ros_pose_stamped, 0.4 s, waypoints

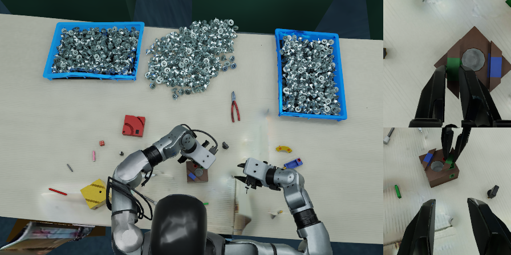R 238 -151 149, 20 74 -64, 97 -26 0, 30. L 276 -33 69, -26 -39 -88, -80 60 -3, 12. Camera 42 -8 1158, 31 1 -95, 7 -100 1
right_pose: {position: {x: 0.2384, y: -0.1511, z: 0.1490}, orientation: {x: -0.718, y: -0.551, z: -0.337, w: 0.260}}
right_gripper: {position: 0.0303}
left_pose: {position: {x: 0.2761, y: -0.0327, z: 0.0692}, orientation: {x: 0.430, y: -0.870, z: 0.123, w: 0.210}}
left_gripper: {position: 0.0121}

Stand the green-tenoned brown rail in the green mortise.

right_pose: {position: {x: 0.2382, y: -0.1509, z: 0.1489}, orientation: {x: -0.719, y: -0.550, z: -0.336, w: 0.260}}
right_gripper: {position: 0.0309}
left_pose: {position: {x: 0.2748, y: -0.0331, z: 0.0635}, orientation: {x: 0.427, y: -0.871, z: 0.123, w: 0.212}}
left_gripper: {position: 0.0000}
